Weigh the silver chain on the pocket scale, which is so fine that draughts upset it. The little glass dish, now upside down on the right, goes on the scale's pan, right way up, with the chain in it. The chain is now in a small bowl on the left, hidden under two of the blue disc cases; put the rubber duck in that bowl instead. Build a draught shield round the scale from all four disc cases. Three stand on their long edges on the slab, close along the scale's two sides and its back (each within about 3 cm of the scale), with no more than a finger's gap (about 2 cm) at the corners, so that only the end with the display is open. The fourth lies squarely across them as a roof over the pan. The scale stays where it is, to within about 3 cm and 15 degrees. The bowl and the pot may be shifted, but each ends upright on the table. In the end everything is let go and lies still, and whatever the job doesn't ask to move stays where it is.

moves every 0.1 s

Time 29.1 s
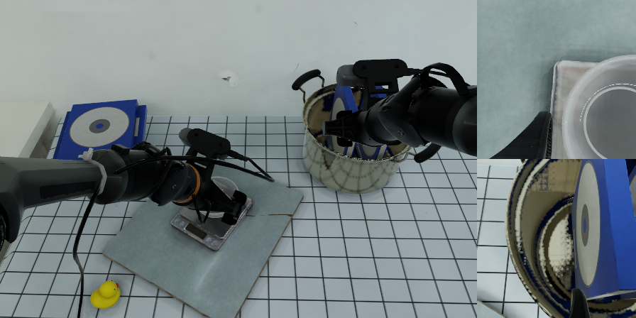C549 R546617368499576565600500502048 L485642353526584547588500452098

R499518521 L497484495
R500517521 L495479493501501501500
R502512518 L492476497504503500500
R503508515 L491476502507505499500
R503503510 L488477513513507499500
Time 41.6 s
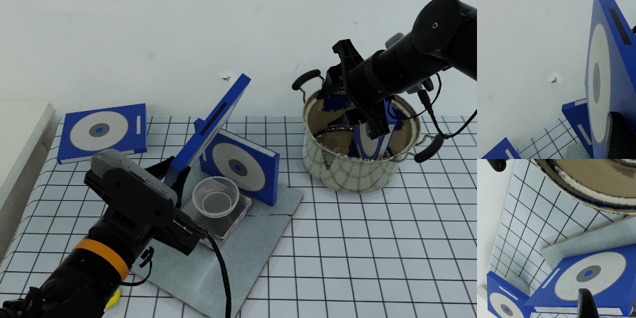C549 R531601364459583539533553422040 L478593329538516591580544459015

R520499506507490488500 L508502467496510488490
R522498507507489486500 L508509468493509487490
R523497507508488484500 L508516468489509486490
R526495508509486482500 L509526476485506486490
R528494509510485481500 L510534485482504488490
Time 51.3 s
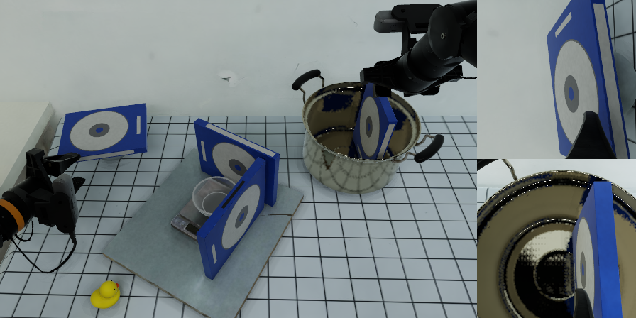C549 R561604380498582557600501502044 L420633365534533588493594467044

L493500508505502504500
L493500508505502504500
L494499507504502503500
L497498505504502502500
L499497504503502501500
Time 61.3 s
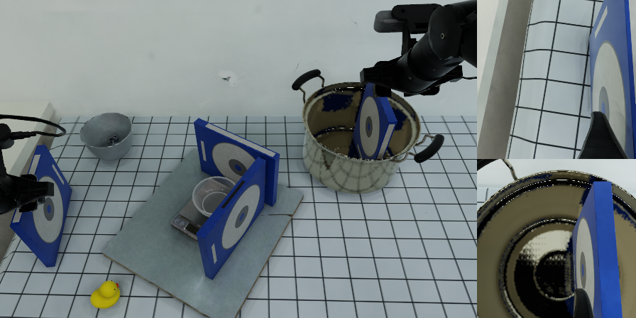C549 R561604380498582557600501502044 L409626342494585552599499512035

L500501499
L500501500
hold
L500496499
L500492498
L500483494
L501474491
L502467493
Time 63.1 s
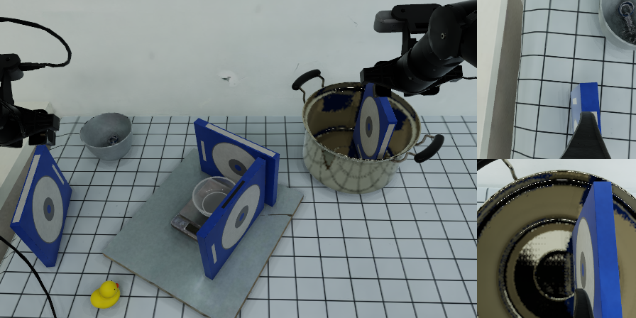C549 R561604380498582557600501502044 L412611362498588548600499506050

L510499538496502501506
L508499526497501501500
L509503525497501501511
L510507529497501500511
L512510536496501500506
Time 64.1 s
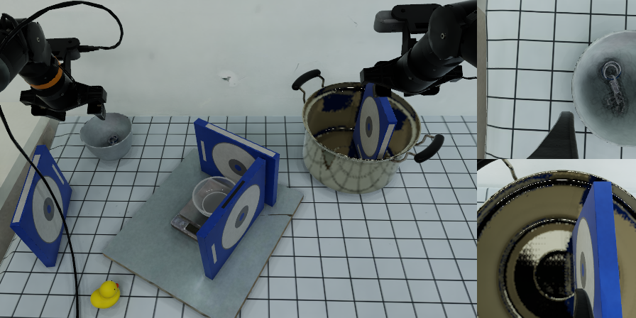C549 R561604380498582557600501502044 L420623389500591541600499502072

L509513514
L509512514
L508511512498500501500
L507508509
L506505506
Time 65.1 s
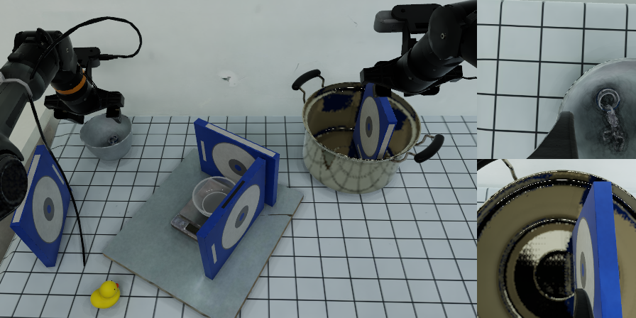C549 R561604380498582557600501502044 L423633397499592540600500502072

L505500501
L504497500
L503495498
L503495498
L503495498
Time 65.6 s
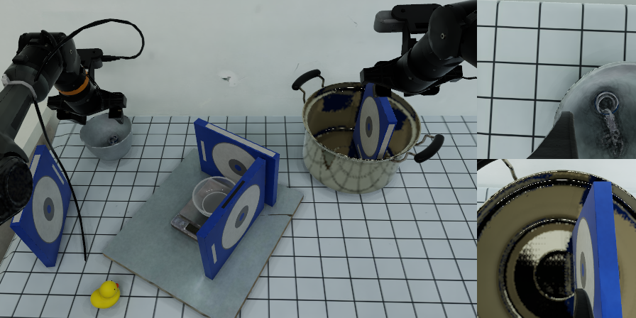C549 R561604380498582557600501502044 L423634398499592540600500502072

L503495498
L502495498
L501495499
L500496500
L500496501
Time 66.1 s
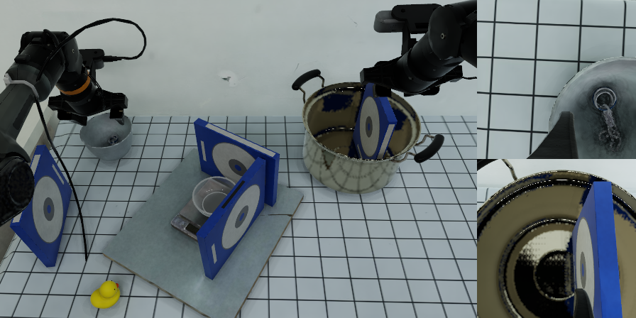C549 R561604380498582557600501502044 L424633397499592539600500502072

L500496501
L500497500
hold
hold
L500502500
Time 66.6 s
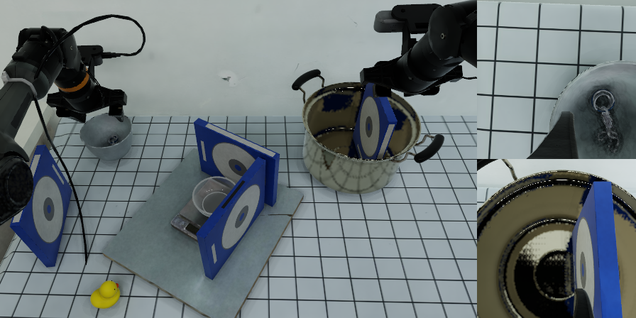C549 R561604380498582557600501502044 L424632398499592540600500502072

L500503500
L500503500
L500503500
L500503500
L500503500
L500502500
L500502500
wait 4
L500502500500500499494
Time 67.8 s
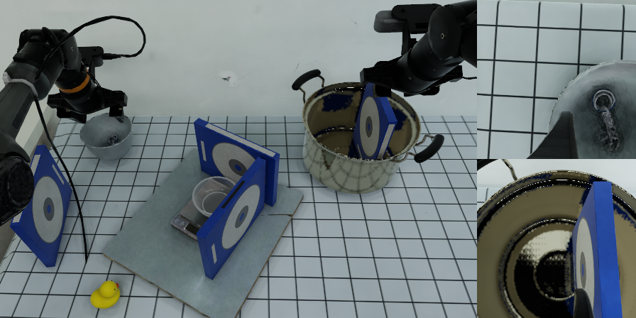C549 R561604380498582557600501502044 L424632398499592539600500502071

L500506501500499499494
L500513502499497498488
L499520504499495497488
L499525505499493497488
L499526506500492496488
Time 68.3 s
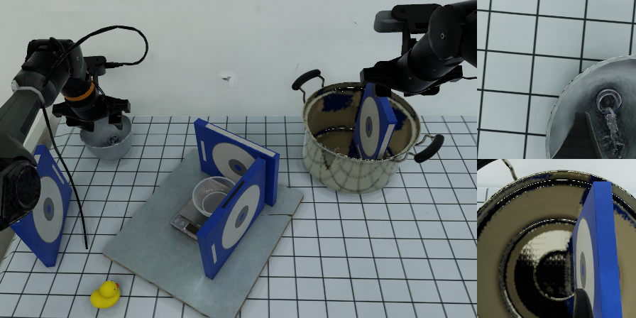C549 R561604380498582557600501502044 L424639398499593536600498507052

L499525507500493497488
L499523508501495497488
L499520507501497498488
L499518505501498499490
L498513505502499499494
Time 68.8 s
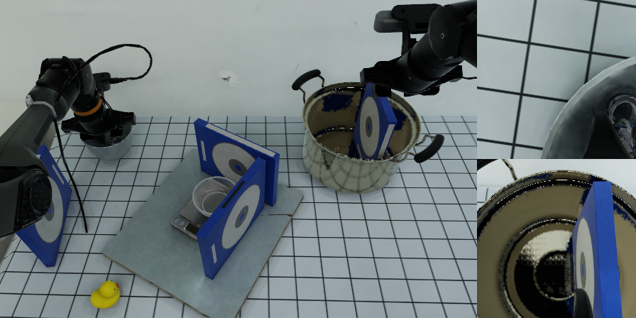C549 R561604380498582557600501502044 L424649398499594534599497513031

L499510505
L499508504
L498507503
L498504502
L498503502
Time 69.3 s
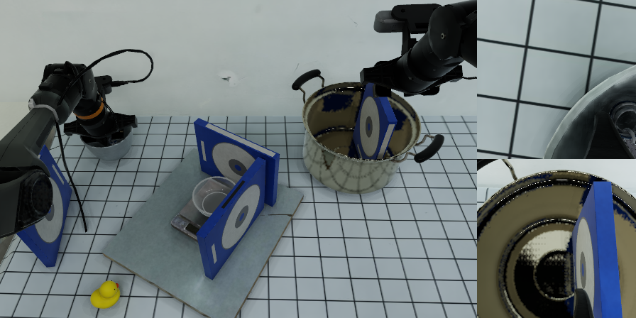C549 R561604380498582557600501502044 L424651399499594535599496513030

L498503502500499499494
L498502502500499499494
L498501501500499499488
L499500499500499500488
L500500499500500500488
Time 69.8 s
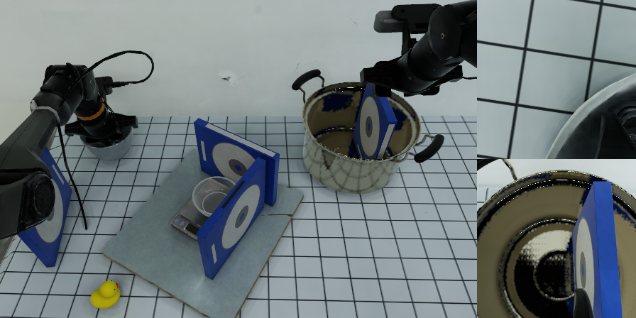C549 R561604380498582557600501502044 L424652399499594535599496513022

L500500500500500500494
L500500500500500500494
L500496500501500500494
L500493500501500500504
L500485501
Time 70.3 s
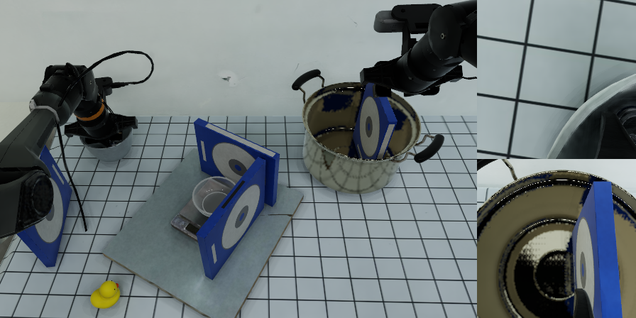C549 R561604380498582557600501502044 L424652399499594535599496513022

L500477502
L500465502504500500500
L500458500505500500500
L500452500506500500500
L500450502507500500500
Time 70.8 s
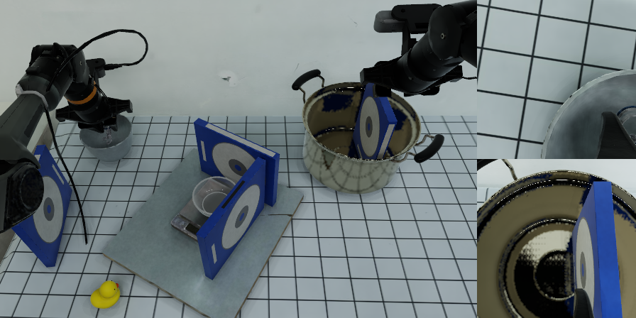C549 R561604380498582557600501502044 L424639400499592540599496513022

L500459501506500500500
L500470499503500500500
L500483498
L500492498
L500495499
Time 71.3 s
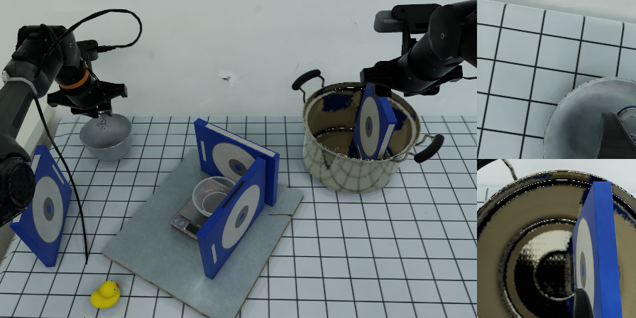C549 R561604380498582557600501502044 L424630400499590543599495513022

L500495500
L500495500
L500495500
L500496500
L500496500
L500498500
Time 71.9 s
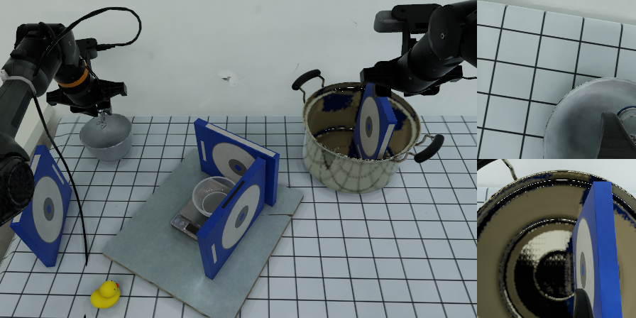C549 R561604380498582557600501502044 L424629400499590543599495513022

hold
hold
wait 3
L504498498500503500500
L508496496501506499500
L518492491501513498500
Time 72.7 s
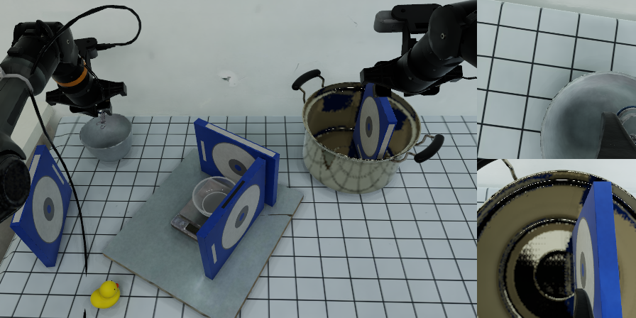C549 R561604380498582557600501502044 L426628398501591542599494510022

L526488488502518496500
L532487483502522495500
L535489480503524495500
L537493478503525495500
L537497477503525495500
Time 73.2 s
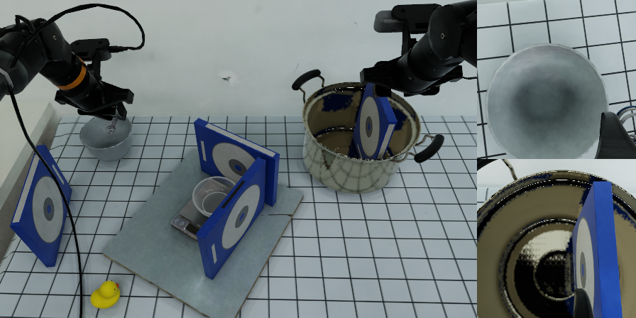C549 R561604380498582557600501502044 L436624390519590540598487484022

L527499485503517497500
L529501485504517497500
L533501483504518496500
L529501485504516497500
L532501483504517497500
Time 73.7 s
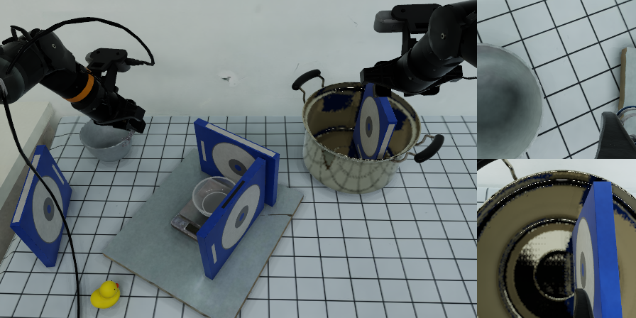C549 R561604380498582557600501502044 L448623381535587535589482457022

L533501480505517497500
L530501481505516497500
L531502479505517497500
L533502476504518497500
L529502479504516497500
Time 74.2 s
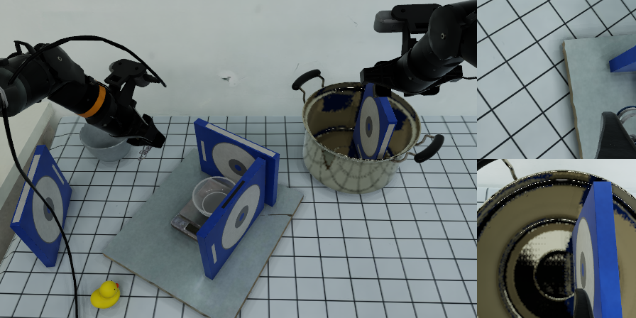C549 R561604380498582557600501502044 L459623371547583529575480437022

L531503477504517497500
L533503476504518496500
L528504480503515496500
L532504481504516495500
L537505481504517495500
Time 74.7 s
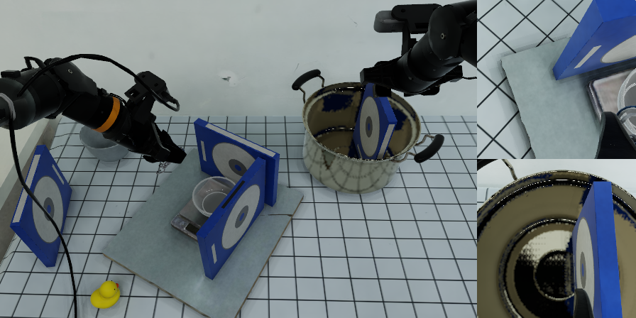C549 R561604380498582557600501502044 L470624363557579522559480422022

L534505483504515495500
L537506484506515495500
L539509484507515495500
L537509487507513496500
L534513489507511496500
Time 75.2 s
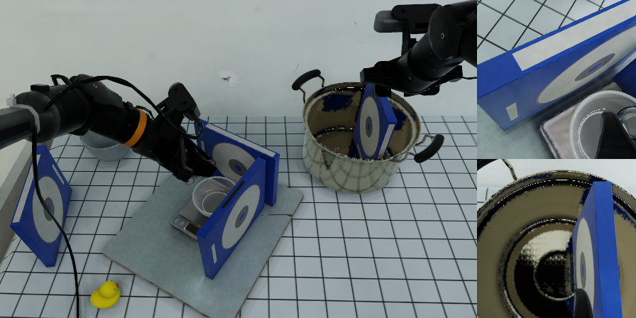C549 R561604380498582557600501502044 L484625356566573517540484410022

L529519491506509497500
L519527494504506498500
L510531496501503499500
L504531498
L501530499
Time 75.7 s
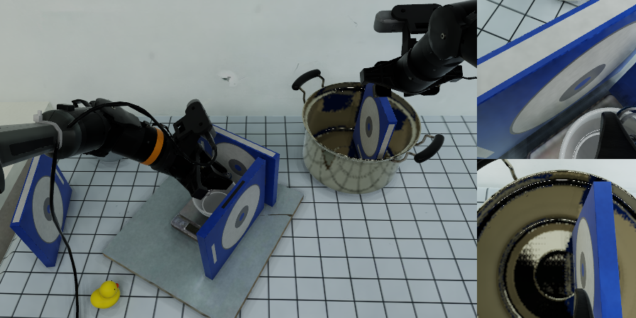C549 R561604380498582557600501502044 L490632355569570517534488407022

L501526498
L501523498
L500518498
L500515498
L500512498
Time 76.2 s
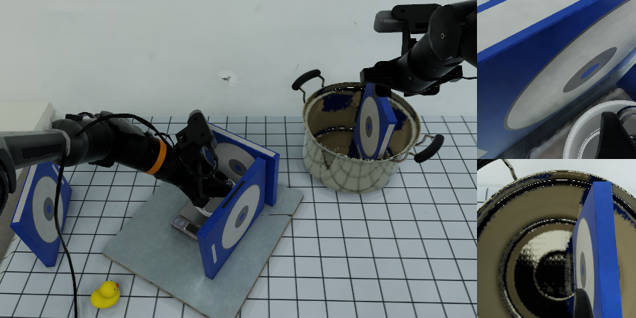C549 R561604380498582557600501502044 L490637355570570517534488407022

L500510497
L500509497498500501514
L500509497498500501514
L500507498499500501510
L500505498
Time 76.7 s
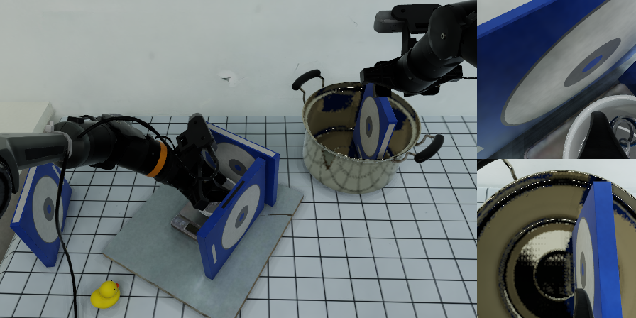C549 R561604380498582557600501502044 L490639355569571516534488407035

L501503499
L501501499
hold
L501495500
L501490500
L501478500
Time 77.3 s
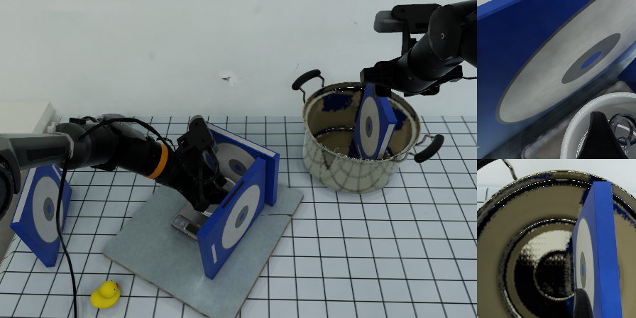C549 R561604380498582557600501502044 L490639354568571516534487407035

L501466500
L494458496499497502500
L486458491498494504500
L475467484497490507500
L467476479496488509500
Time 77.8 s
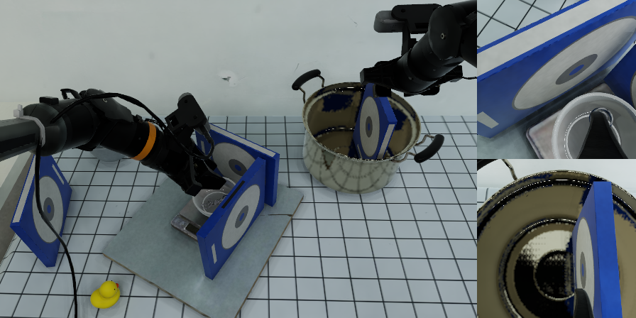C549 R561604380498582557600501502044 L485626352563575519541488410035

L465485480496488509500
L463490480496486509500
L460493480497484509500
L461494480498484509500
L462497479498485509511
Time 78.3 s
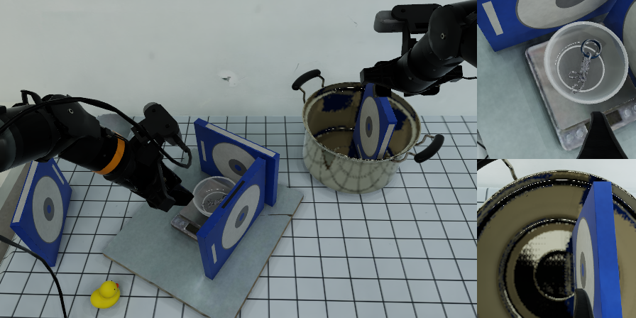C549 R561604380498582557600501502044 L472623341550583524557489419038

L462500477498485509511
L462503476498484509506
L462506475498484508512
L463508475498484508512
L463509475498484508506
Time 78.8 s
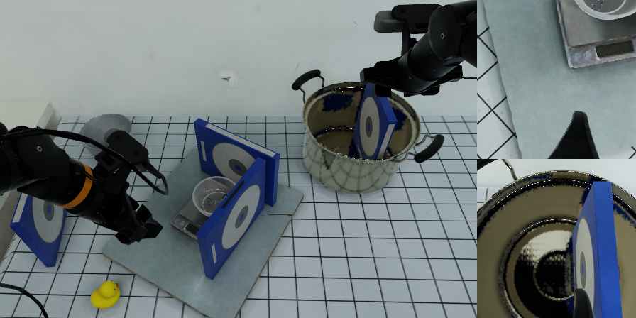C549 R561604380498582557600501502044 L458626329534590527573493432057

L473505484500488506500
L475507483500489505509
L474511481499489505509
L471515475498488506505
L477511482499491505500
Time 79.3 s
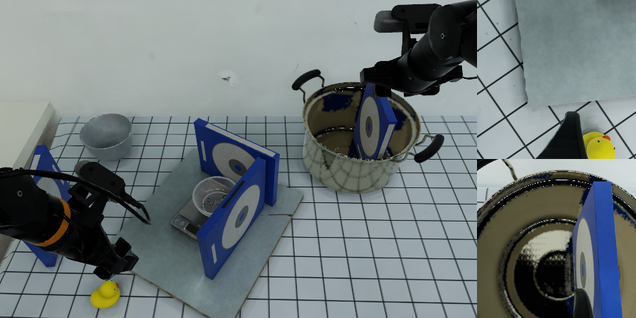C549 R561604380498582557600501502044 L448632319523593527582497442065

L481510484499492504500
L483509486499493503500
L484510486499493503500
L486509488499494503500
L488507491500495503500
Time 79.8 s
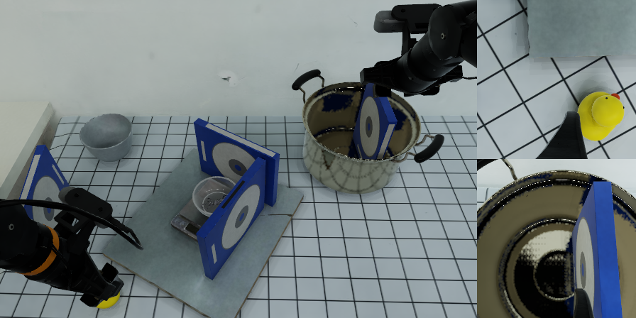C549 R561604380498582557600501502044 L443637312517595524586498449065

L490504494501495502500
L491503496501496502500
L492502497501496501500
L493502497501497501500
L493502497501497501500
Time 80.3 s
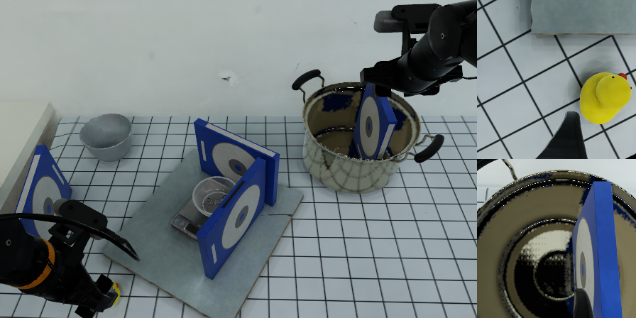C549 R561604380498582557600501502044 L441639308515596523587498452065

L493502497501497502500
L494501499501497502500
L495499501
L496498502
L497498503
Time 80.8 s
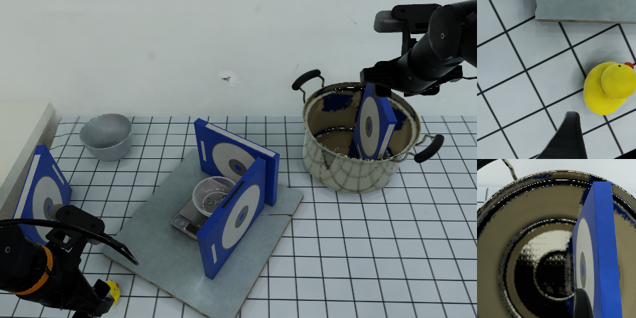C549 R561604380498582557600501502044 L440640307513597523589499454065

L497498503
L497497503
L498498503
L499499502
hold
hold
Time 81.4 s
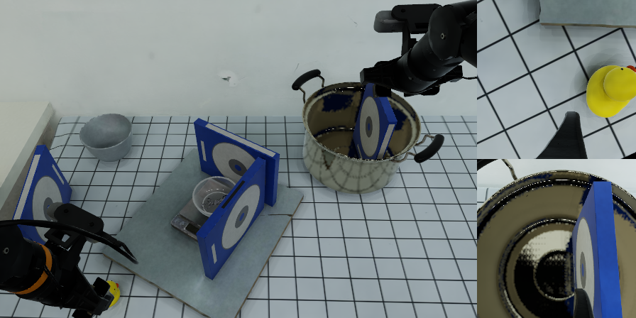C549 R561604380498582557600501502044 L439640308512596524589500454065

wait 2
L500504501
L500509503
L502519505
L503528507
L504531507
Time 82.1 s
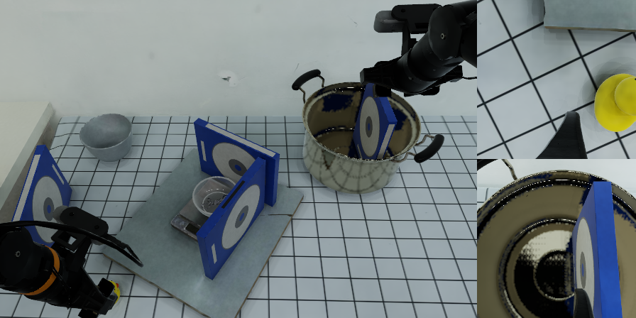C549 R561604380498582557600501502044 L439645310512596525589501455065

L504529506
L504523505
L504518503
L503512501
L503509499
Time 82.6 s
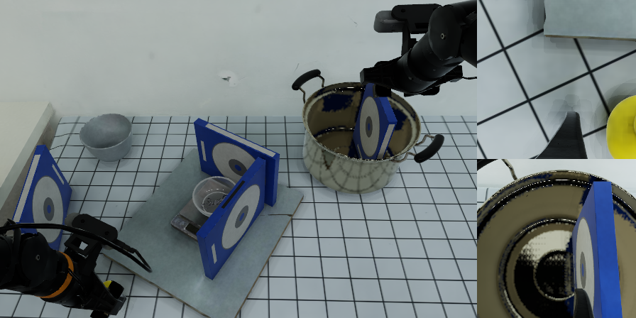C549 R561604380498582557600501502044 L440652312512596526590501455065

L503506498499502500495
L503505498499501500495
L503504497499501500490
L502504497499501500490
L502504497498501500490
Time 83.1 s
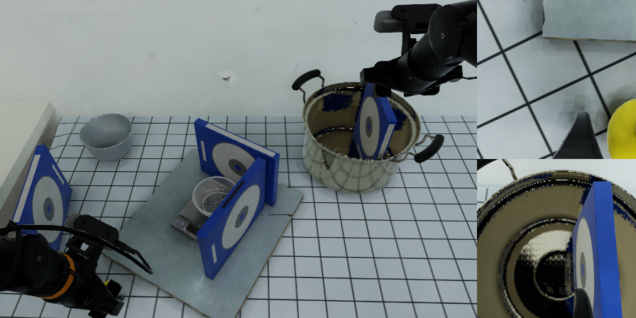C549 R561604380498582557600501502044 L440653312512596526589501455052

L502503497498501500490
L502502497499501500490
L502501498499501500490
L501501499499501500490
L500501499499500500490
